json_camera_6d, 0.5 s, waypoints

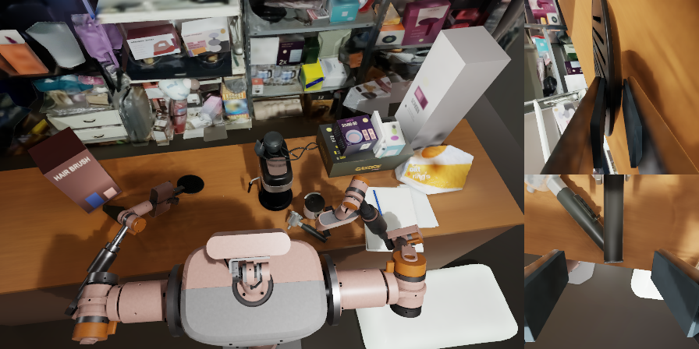R 259 198 1205, -3 38 92, 96 -25 13, 56. L -363 68 1395, 52 -32 79, -30 80 52, 10. Camera 1301, -1 -52 -85
{"right": {"position": [0.259, 0.198, 1.205], "rotation": [-0.286, -0.889, 0.357, 0.958, -0.255, 0.133], "gripper": 0.056}, "left": {"position": [-0.363, 0.068, 1.395], "rotation": [0.802, 0.505, -0.319, -0.300, 0.802, 0.516], "gripper": 0.010}}

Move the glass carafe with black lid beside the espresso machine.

{"right": {"position": [0.259, 0.209, 1.230], "rotation": [-0.284, -0.907, 0.312, 0.958, -0.252, 0.138], "gripper": 0.056}, "left": {"position": [-0.363, 0.073, 1.404], "rotation": [0.801, 0.504, -0.323, -0.302, 0.806, 0.509], "gripper": 0.000}}
